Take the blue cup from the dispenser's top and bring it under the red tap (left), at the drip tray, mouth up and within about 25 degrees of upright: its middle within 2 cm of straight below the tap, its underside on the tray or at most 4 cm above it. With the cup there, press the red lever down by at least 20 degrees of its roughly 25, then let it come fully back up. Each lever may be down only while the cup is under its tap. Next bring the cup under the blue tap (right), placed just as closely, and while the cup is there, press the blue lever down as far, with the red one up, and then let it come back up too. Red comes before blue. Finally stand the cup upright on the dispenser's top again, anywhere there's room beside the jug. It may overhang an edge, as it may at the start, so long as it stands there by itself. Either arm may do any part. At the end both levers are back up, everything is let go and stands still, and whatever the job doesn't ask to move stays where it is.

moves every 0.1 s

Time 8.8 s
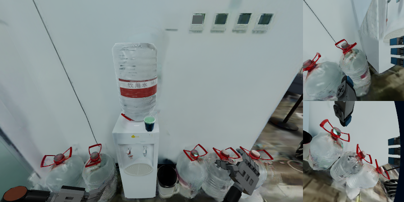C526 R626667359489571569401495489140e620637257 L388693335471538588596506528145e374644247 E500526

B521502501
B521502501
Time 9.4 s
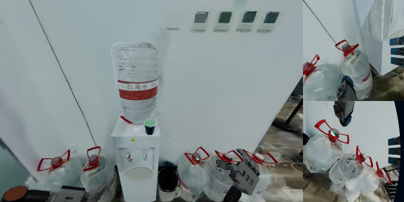C526 R626667359489571569401495489140e620637257 L388693335471538588596506528145e374644247 E500526

B521502501
B521502501
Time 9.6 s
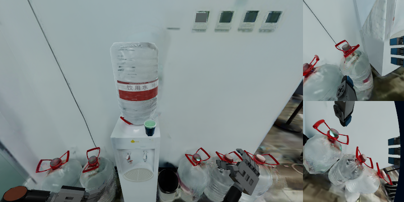C526 R626667359489571569401495489140e620637257 L388693335471538588596506528145e374644247 E500526

B521502501
B521502501
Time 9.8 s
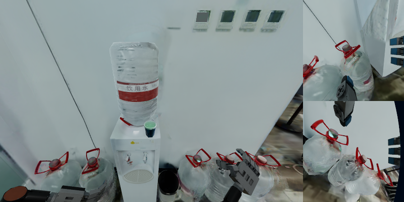C526 R626667359489571569401495489140e620637257 L388693335471538588596506528145e374644247 E500526

B520502501
B520502501
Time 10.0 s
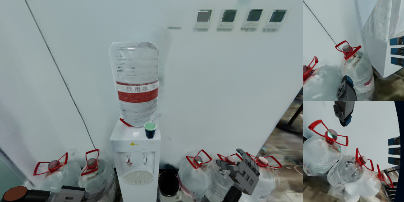C526 R626667359489571569401495489140e620637257 L388693335471538588596506528145e374644247 E500526

B520502501
B521502501
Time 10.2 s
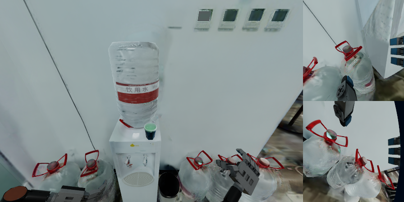C526 R626667359489571569401495489140e620637257 L388693335471538588596506528145e374644247 E500526

B521502501
B516501501
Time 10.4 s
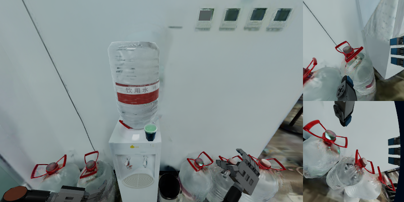C526 R626667359489571569401495489140e620637257 L388693335471538588596506528145e374644247 E500526

B511501501
B506501501
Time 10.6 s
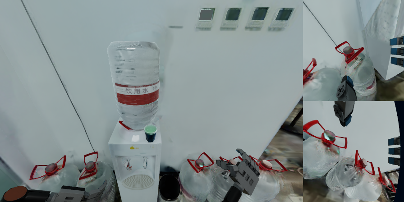C526 R626667359489571569401495489140e620637257 L388693335471538588596506528145e374644247 E500526

hold
hold
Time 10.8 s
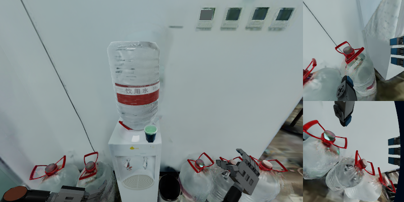C526 R626667359489571569401495489140e620637257 L388693335471538588596506528145e374644247 E500526

hold
E500608
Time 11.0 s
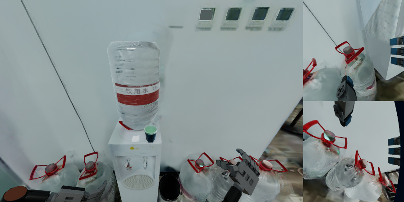C530 R626665358489571569401495489140e620636256 L388692334472538588596506528145e374642247 E500531

E500608
E500566
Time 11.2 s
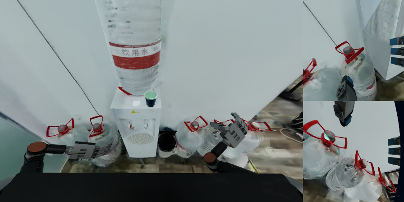C546 R626661356489571569401495489140e620632254 L388688333472538588596506528145e374638245 E500545

E500517
hold
